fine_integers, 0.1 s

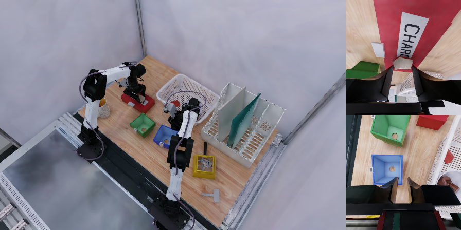R 345 -44 126, -18 67 -72, 97 26 0, 27. L 398 277 71, -1 0 -100, 97 23 -2, 52. Camera -169 -454 1235, 43 35 -84, 63 -78 0
34457,-4409,12593,-14975,-19542,-6105,2656,39789,27680,7138,-19440,-24564,192,5159

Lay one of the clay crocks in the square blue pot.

34440,-4415,12592,-14976,-19541,-6104,2646,40204,27697,11767,-19452,-24798,-58,1046
